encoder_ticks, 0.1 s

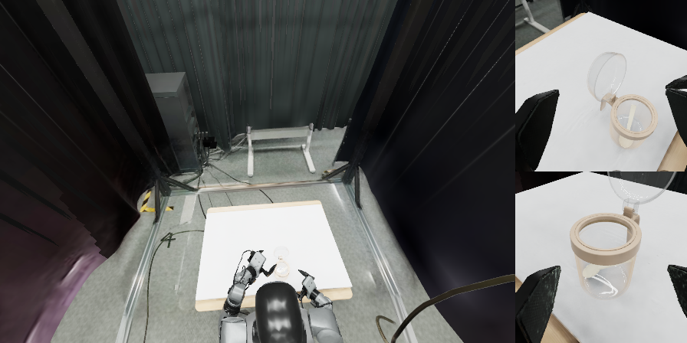R joints 25 -14 -1 -3 7 -13 42, 209 -127 126, 75 60 -26, 62 -78 -1, 81. L joints -17 15 -15 -49 -6 75 -31, 268 -5 252, 56 -73 -38, -79 -61 1, 81. Camera -66 50 1189, 69 -4 -72, -9 -100 -3
2327,1887,2033,2016,2131,1900,2530,81,1859,2223,1880,1489,1976,2896,1696,81

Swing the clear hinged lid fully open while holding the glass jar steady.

done
